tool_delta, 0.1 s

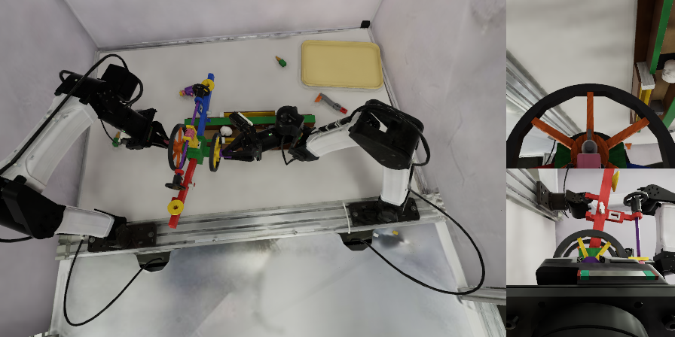R -81 701 310, -94 1 -35, -1 -100 0, 21. L -246 680 335, 49 87 -7, 15 -1 99, 12. Camera 885, -1 93 36, 100 2 0

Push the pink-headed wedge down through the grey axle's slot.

R504496495502502504479 L497500500500499500518
